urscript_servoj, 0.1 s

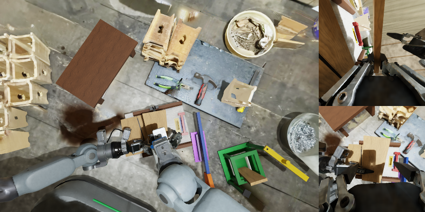R joints 18 46 -88 116 103 -28 35, 385 -56 246, 28 27 -92, 70 -71 0, 99. L joints 67 -62 19 -76 -92 6 39, 352 -64 196, 56 -83 -1, -11 -10 99, 12. Camera 423 -39 1003, 8 4 -100, 41 -91 0
servoj([0.3082, 0.8069, -1.5395, 2.0209, 1.7899, -0.4938, 0.6124]) # right
rq_move(7) # right
servoj([1.1611, -1.0826, 0.3277, -1.3210, -1.6140, 0.0965, 0.6743]) # left
rq_move(225) # left

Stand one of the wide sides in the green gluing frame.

servoj([0.4870, 0.7040, -1.6657, 2.0354, 1.4067, -0.5749, 0.1643]) # right
rq_move(110) # right
servoj([1.1162, -1.0336, 0.3619, -1.3702, -1.3787, -0.0632, 0.6031]) # left
rq_move(255) # left
